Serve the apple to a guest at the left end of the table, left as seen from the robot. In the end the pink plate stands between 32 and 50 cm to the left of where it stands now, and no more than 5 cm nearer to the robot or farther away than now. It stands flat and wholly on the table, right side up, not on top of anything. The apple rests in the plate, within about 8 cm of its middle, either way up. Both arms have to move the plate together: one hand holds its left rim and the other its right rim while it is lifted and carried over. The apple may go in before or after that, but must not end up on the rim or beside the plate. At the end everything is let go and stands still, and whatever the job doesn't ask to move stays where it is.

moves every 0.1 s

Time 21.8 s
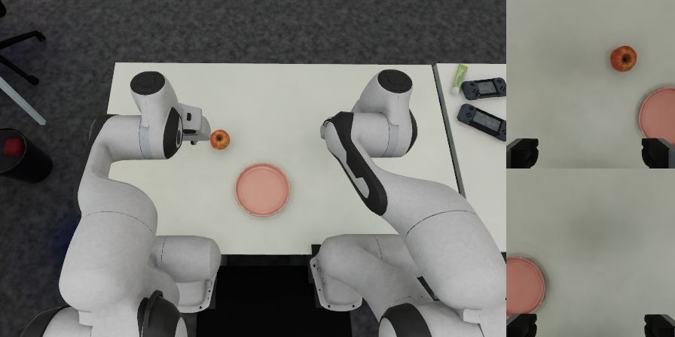C571 R570708343499600498600501502079e571623229 L444710343500600498600500501079e447623229

L503504505498500500500
L506508510495500500500
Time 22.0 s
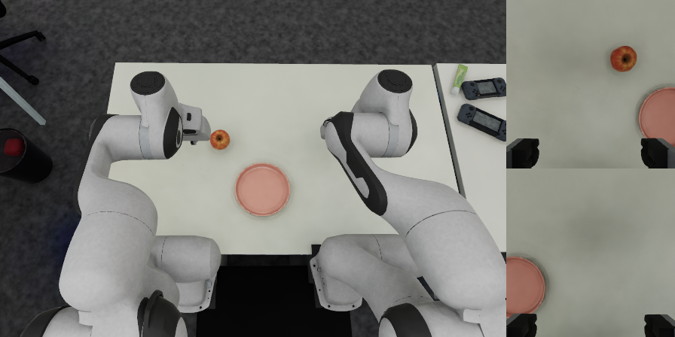C571 R570708343499600498600501502079e571623229 L444710343500600498600500501078e447622229

L512517520493500500500
L517525530491500500500
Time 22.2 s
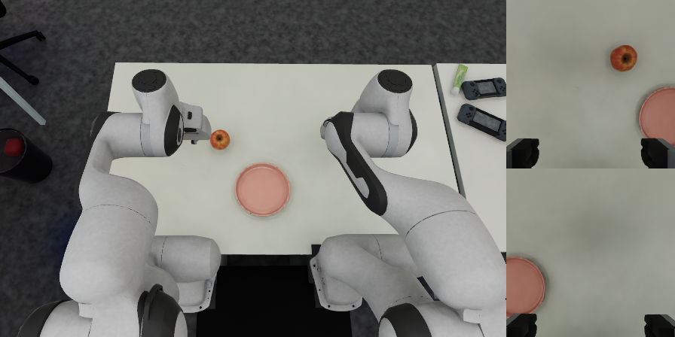C571 R570708343499600498600501502079e571623229 L445711344499600496600501500078e447621232

L522531537491500500500
L525536541490499500500
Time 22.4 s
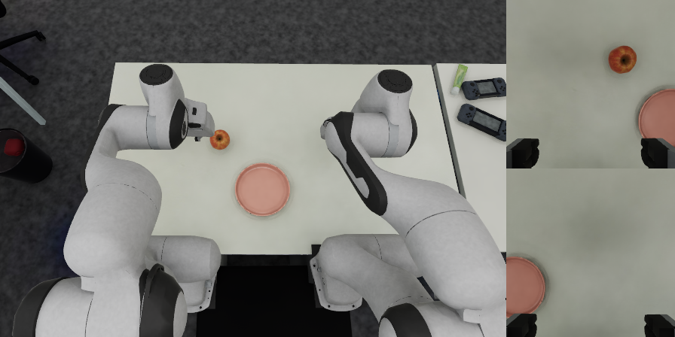C571 R570708343499600498600501502079e571623229 L447714348499600492600501500078e447619240

L526538542489499500500
L525537542489498499500
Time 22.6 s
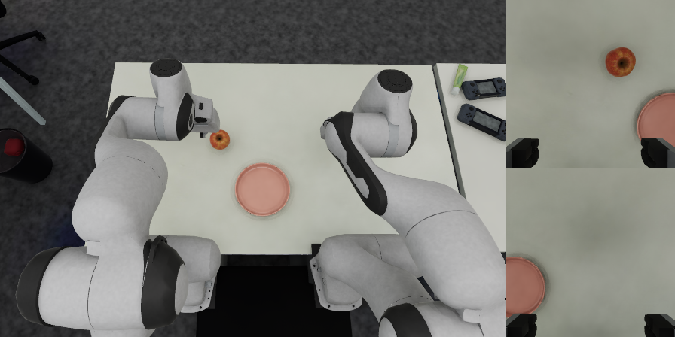C571 R570708343499600498600501502079e571623229 L450719353499599488600501499078e447617251

L525537542489498499500
L524538542489498499500
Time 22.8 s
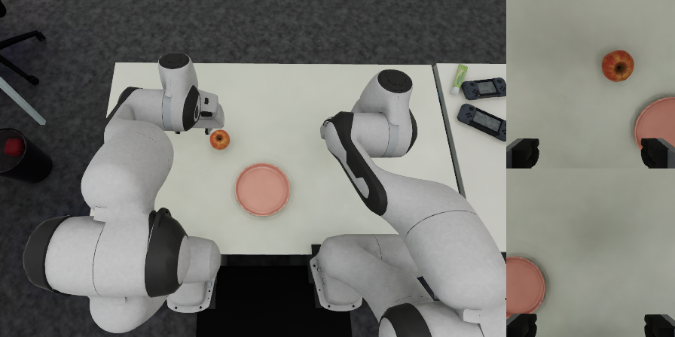C571 R570708343499600498600501502079e571623229 L453724358499599483600501499078e447616261

L524538540489498500500
L525540539489498500500
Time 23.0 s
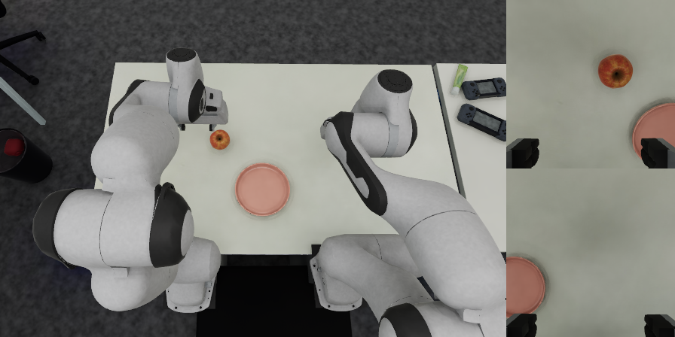C571 R570708343499600498600501502079e571623229 L455728363499598479600501499078e448616271

L525541538488498500500
L525540537488498499500
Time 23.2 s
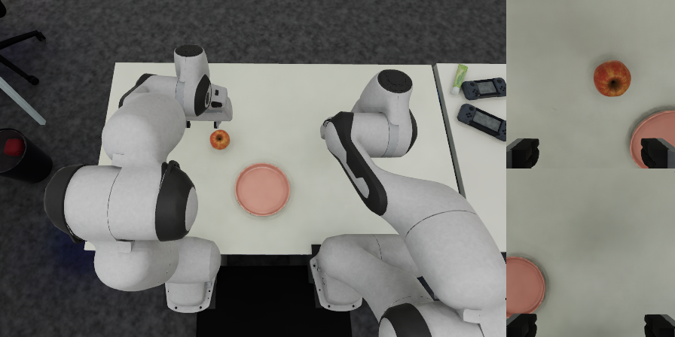C571 R570708343499600498600501502079e571623229 L458734368499597475600501499078e449618280

L524542534488498499500
L523542531488498500500
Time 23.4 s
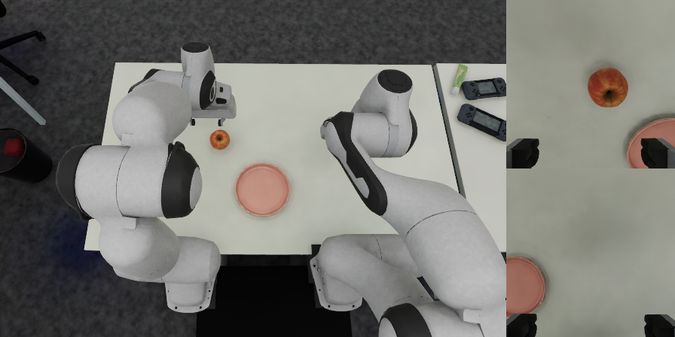C571 R570708343499600498600501502079e571623229 L461739372499596471600501499078e450621289

L522541528488498500500
L518531521490498500500
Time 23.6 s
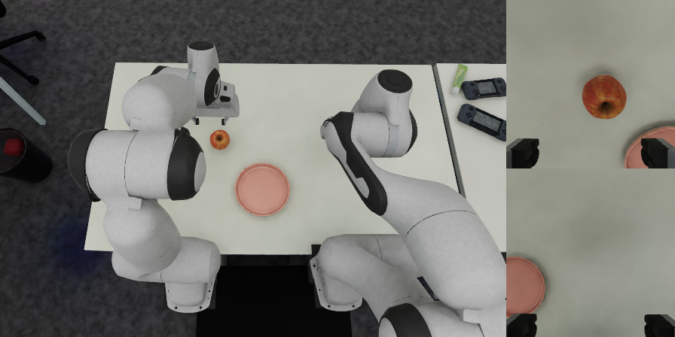C571 R570708343499600498600501502079e571623229 L463745375499594466600501499078e450624297

L515528516491498500500
L513525511492498500500
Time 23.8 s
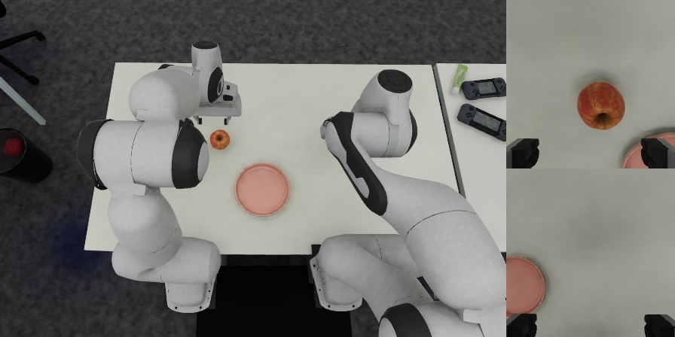C571 R570708343499600498600501502079e571623229 L464749378499593463600501499078e451627302

L512523508493498500500
L511520506493498500500
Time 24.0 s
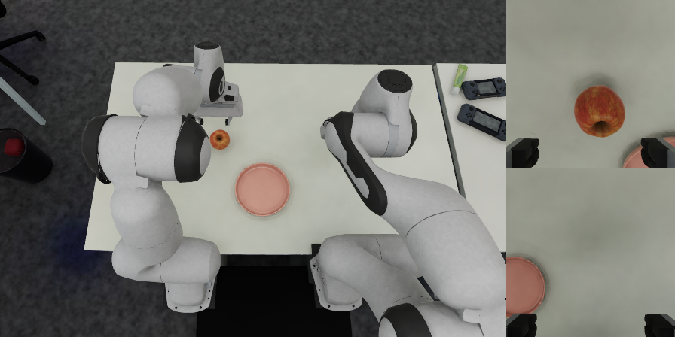C571 R570708343499600498600501502079e571623229 L465752378499592461600501499078e451629305

L511518505494498500500
L510515504494498499500
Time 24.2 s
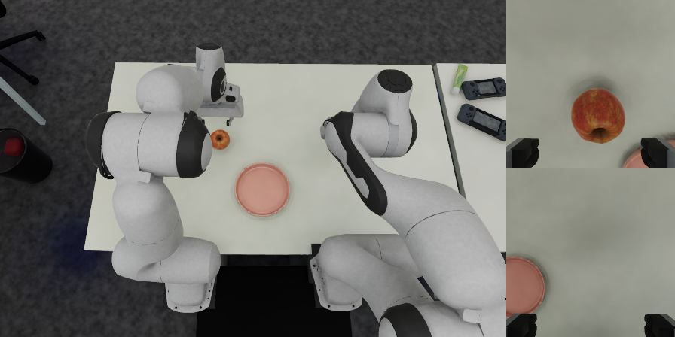C571 R570708343499600498600501502079e571623229 L466754379499591460600501499078e452630308

L508511503495498499500
L507510501495498500500
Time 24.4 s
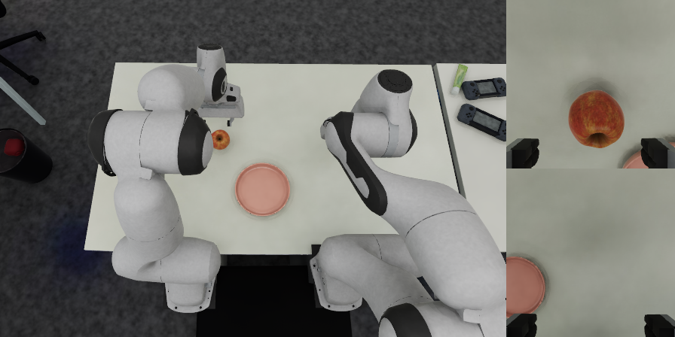C571 R570708343499600498600501502079e571623229 L466755379499591458600501499078e452632309

L507510500495498500500
L507510498494498500500
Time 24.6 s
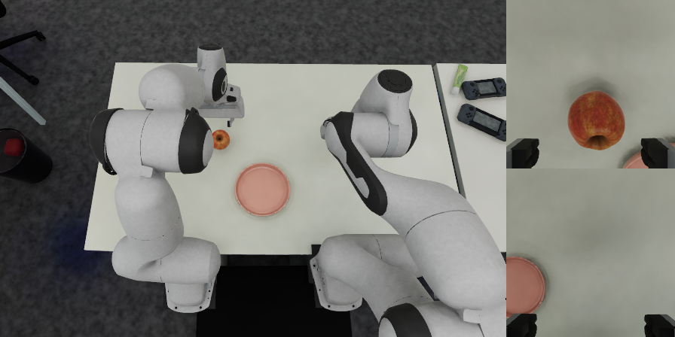C571 R570708343499600498600501502079e571623229 L466756379499590457600501499078e452632310

L507510498494498500500
L507508499495498500500
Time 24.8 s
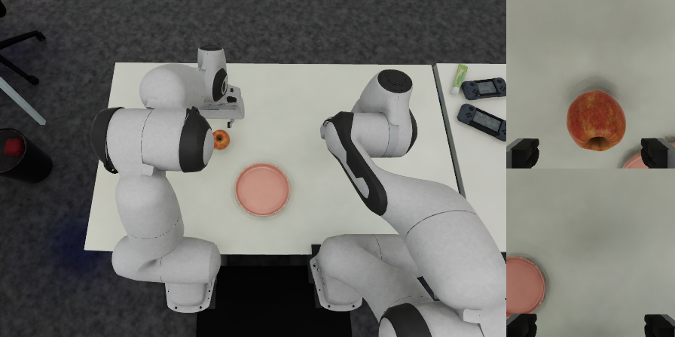C571 R570708343499600498600501502079e571623229 L466757379499590456600501499078e452633311

L506506500496498500500
L506504501497498500500
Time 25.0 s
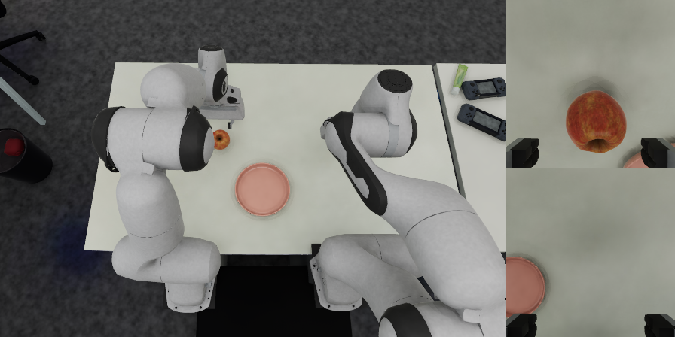C571 R570708343499600498600501502079e571623229 L466758378499589455600501499078e452633312

L506503501497498500500
L505503501
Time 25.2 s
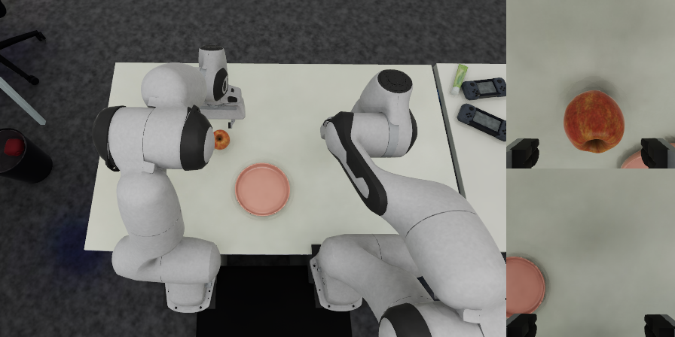C571 R570708343499600498600501502079e571623229 L467758379500589454600501500078e452634312

L504502501
L502502500
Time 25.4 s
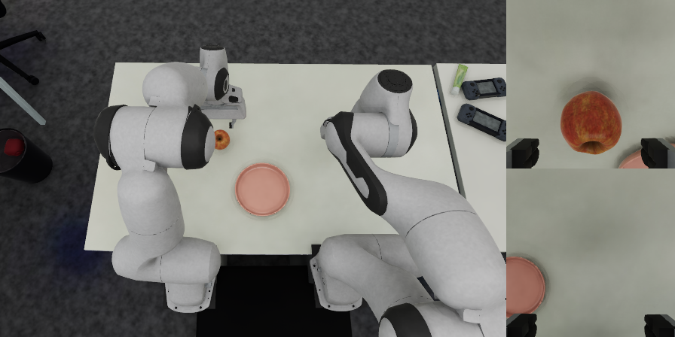C571 R570708343499600498600501502079e571623229 L468759379500588453600501501078e452635313

hold
hold
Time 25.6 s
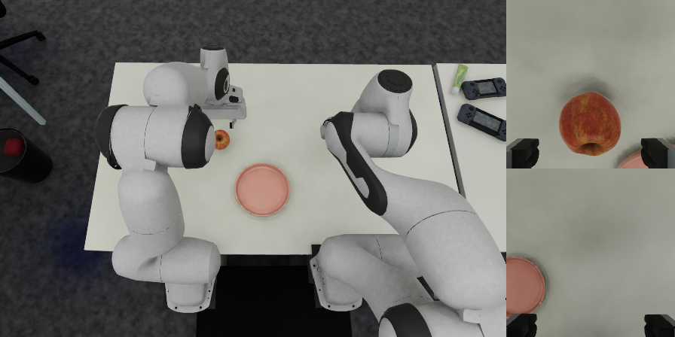C571 R570708343499600498600501502079e571623229 L468759379500588453600501501078e452635313

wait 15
L499507496
L499515493
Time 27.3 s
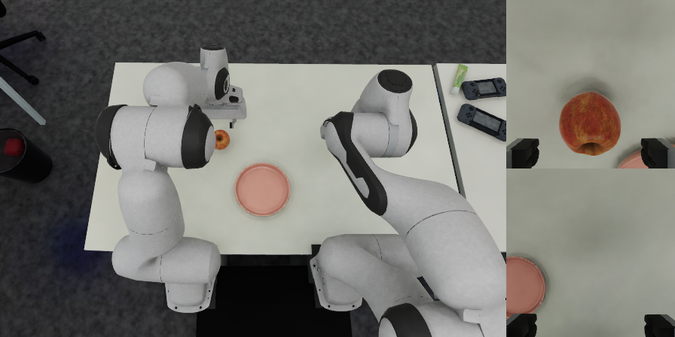C571 R570708343499600498600501502079e571623229 L468759378500588452600501501078e452635313

L499521490
L500524490
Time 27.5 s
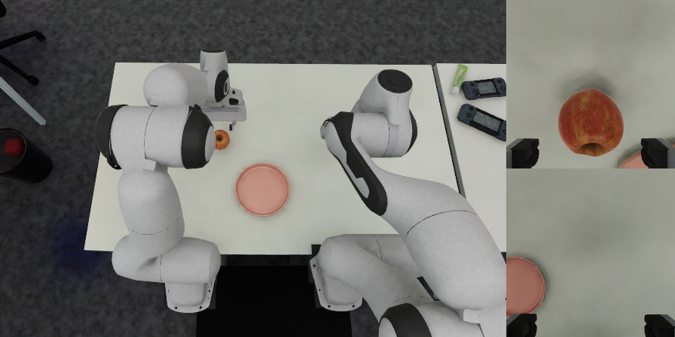C571 R570708343499600498600501502079e571623229 L468761377500588452600501501078e452635313

L500524492
L501522494
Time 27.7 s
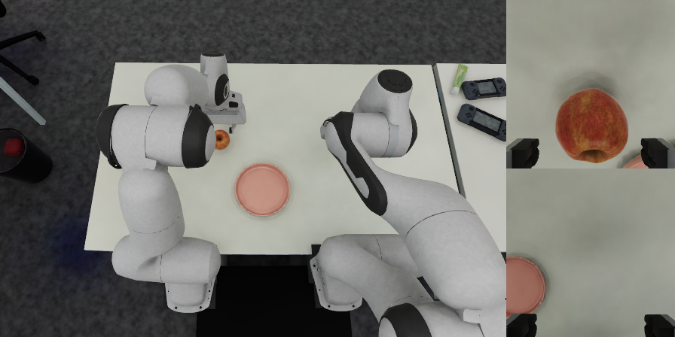C571 R570708343499600498600501502079e571623229 L468763375500587452600501501078e452635314

L501520496
L502518497
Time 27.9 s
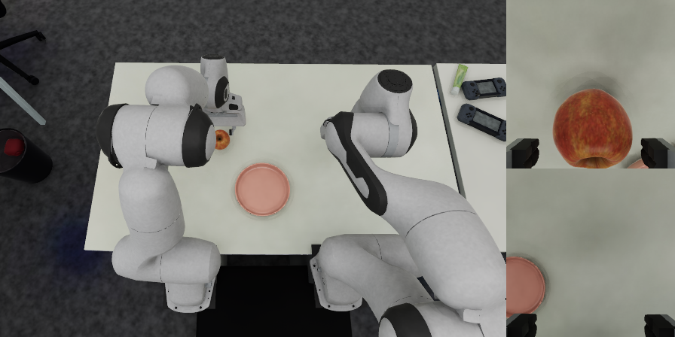C571 R570708343499600498600501502079e571623229 L468765374500587451600501501078e453636314

L502517498
L502517497
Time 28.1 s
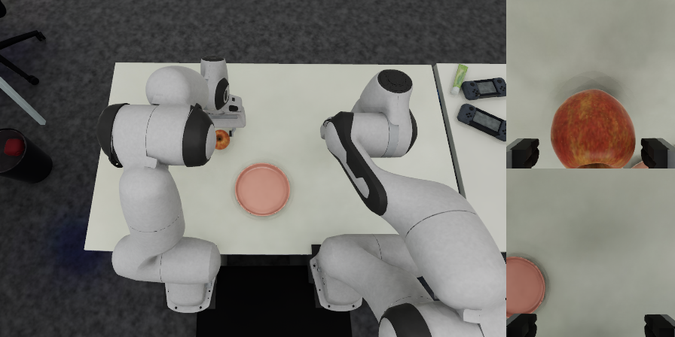C571 R570708343499600498600501502079e571623229 L467766374500587452600501501078e453636315

L502516497
L502514498
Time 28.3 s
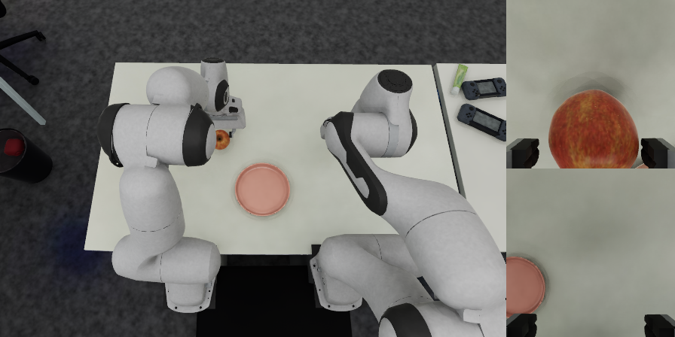C571 R570708343499600498600501502079e571623229 L467767373500587452600501501078e453636315

L502512500
L503510501
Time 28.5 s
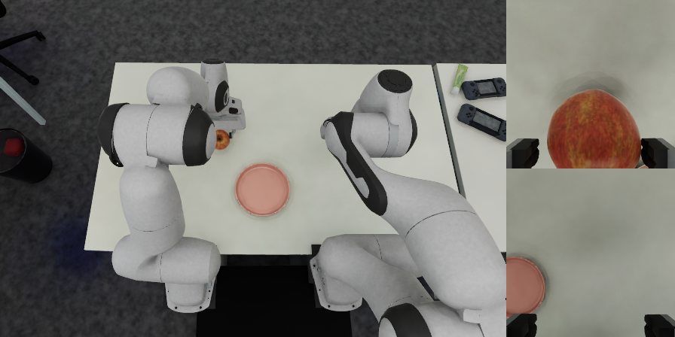C571 R570708343499600498600501502079e571623229 L467768373500587451600501501078e453636315

L503509502
L503509502
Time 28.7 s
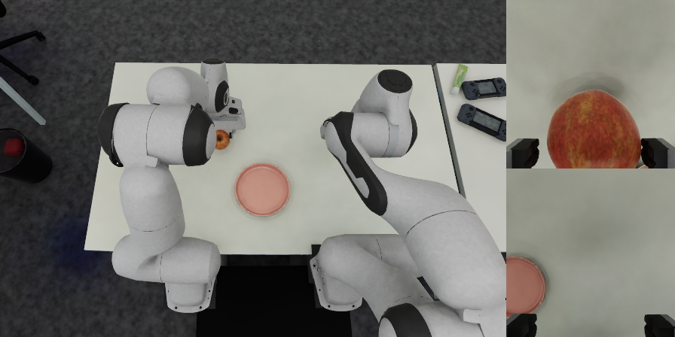C571 R570708343499600498600501502079e571623229 L467768373500588452600501501078e453636315

L503509502
L502508501
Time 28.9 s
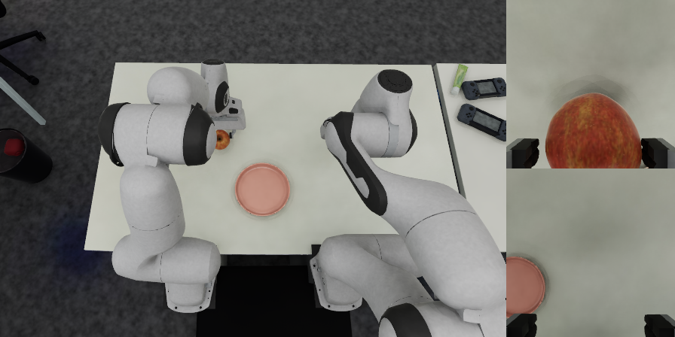C571 R570708343499600498600501502079e571623229 L467769373500588452600501501078e453637316

L502506500
L502503500
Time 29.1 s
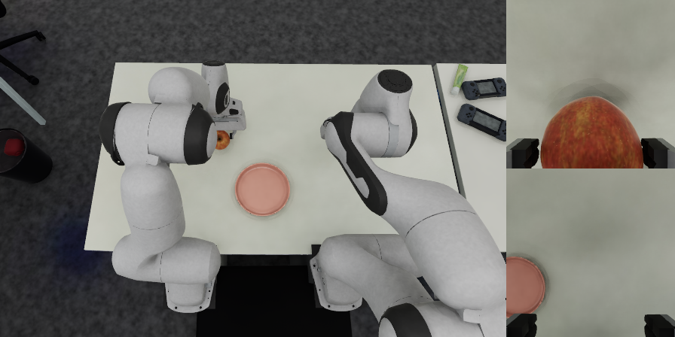C571 R570708343499600498600501502079e571623229 L468770373500588453600501501078e453637316

hold
hold
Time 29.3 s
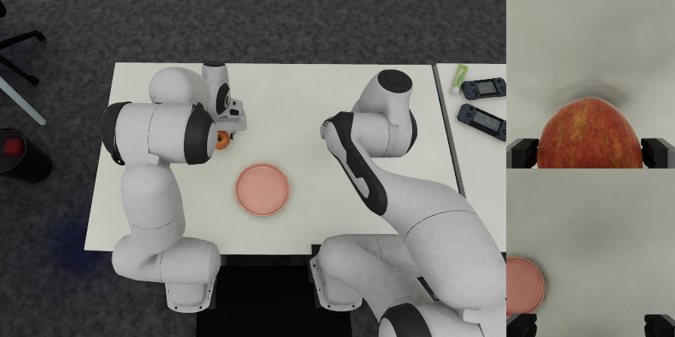C571 R570708343499600498600501502079e571623229 L468770373500588453600501501078e453637316

L500498501
L499498500
L499498500
L499498500
L499498500
L499498500
L499498500
L499498500
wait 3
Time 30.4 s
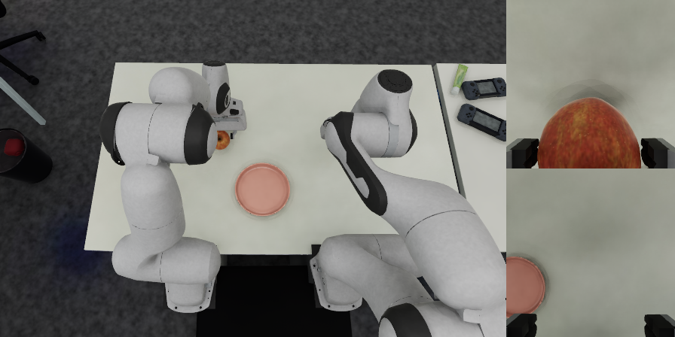C571 R570708343499600498600501502079e571623229 L468770373500588453600501501078e453637316

hold
L499500499500500500494
L499500499500500500494
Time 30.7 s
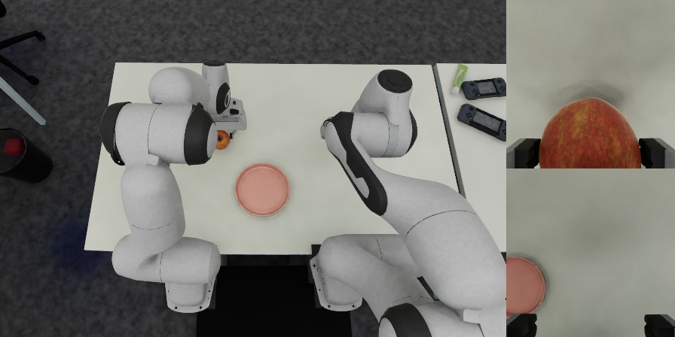C571 R570708343499600498600501502079e571623229 L468770373500588453600501501074e453637316

L499500499500500500487
L499500499500500500487
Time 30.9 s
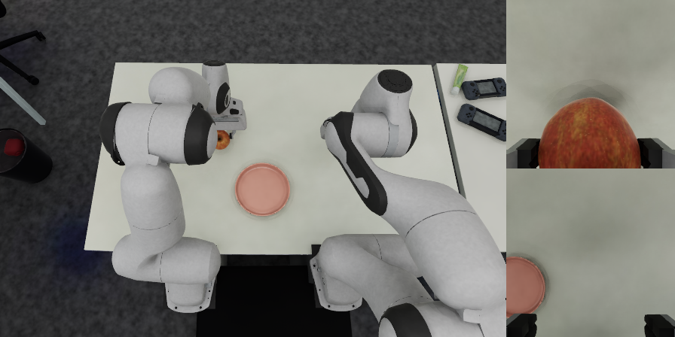C571 R570708343499600498600501502079e571623229 L468770373500588453600501501071e453637316

L499500499500500500487
L499500499500500500487
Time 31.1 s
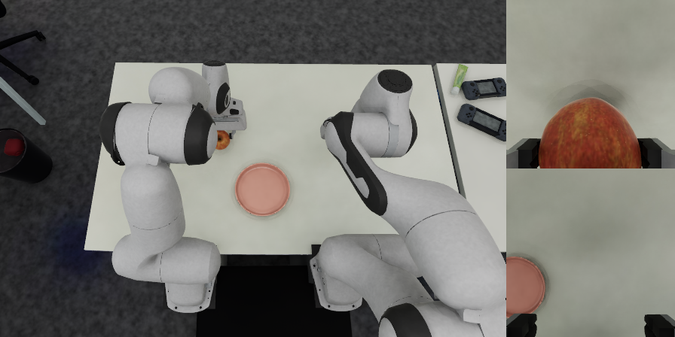C571 R570708343499600498600501502079e571623229 L468770373500588453600501501070e453637316

L499500500500500500494
L499500500500500500494
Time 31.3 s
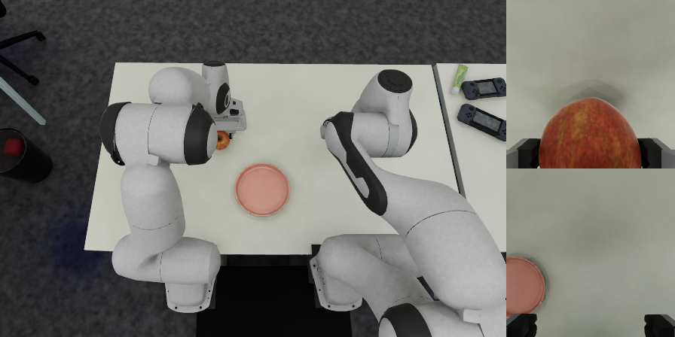C571 R570708343499600498600501502079e571623229 L468770373500588453600501501070e453637316

R499504499498500501494 L499500500500500500494
R498508499496501502494 L500500500500500500504
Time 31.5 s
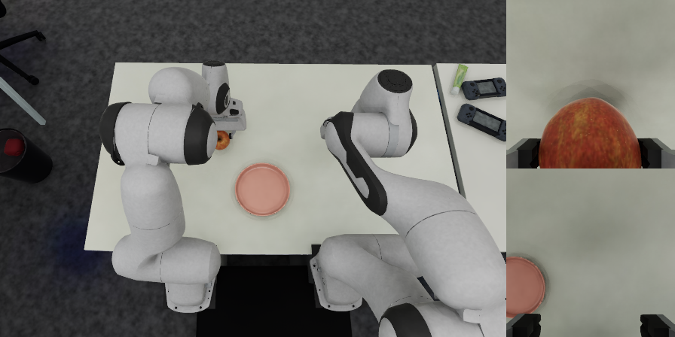C571 R570708343499600498600501502071e571623229 L468770373500588453600501501070e453637316

R495520497493501503487 L501492498
R491531496491501504487 L503485497
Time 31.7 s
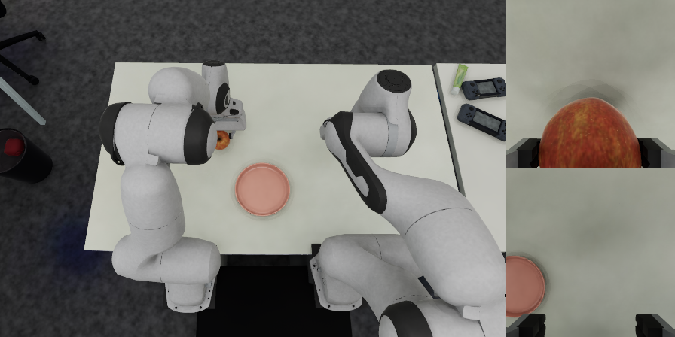C571 R570710343499600496600501502057e571622230 L468769373500588453600501501070e453637316

R490536495490502505487 L510477487
R489537496490502505487 L517471477
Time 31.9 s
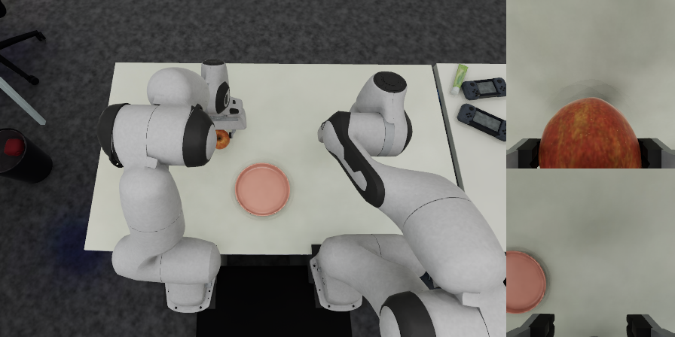C571 R569714342497600491600503501047e572621234 L469767372500589454600500501070e453635314

R490535498491502505487 L524468467
R492525500494501504487 L521474472
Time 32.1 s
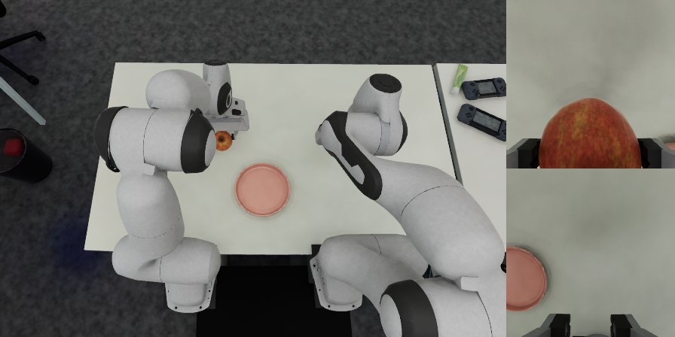C571 R568719341496599486600504500032e572619238 L472763369501589454600499501070e453632310

R492524500494501505500 L523479468
R491525500494501505493 L525483465
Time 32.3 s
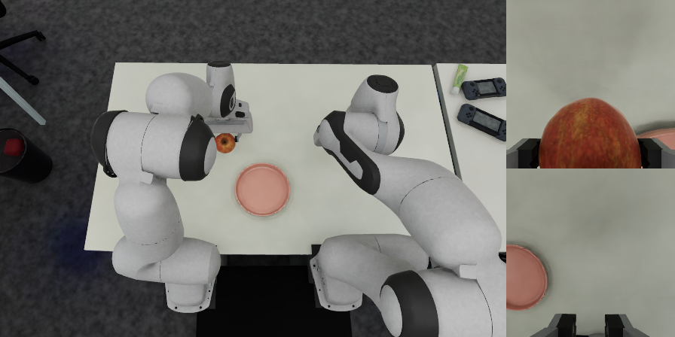C571 R567721341494598484600506500024e572618241 L475760365501589454600499500070e454630306

R491527499493502506507 L528485460
R493523500494501505500 L523488468
